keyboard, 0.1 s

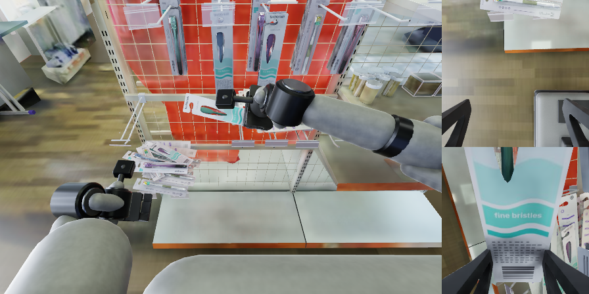R 82 379 477, -15 83 53, 14 -51 85, 46. L -249 541 296, -8 89 44, 100 9 0, 89. Base. Camera 1297, 0 72 70, 100 0 0

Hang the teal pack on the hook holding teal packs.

R> a14 f3 i1 e1 j2 x2
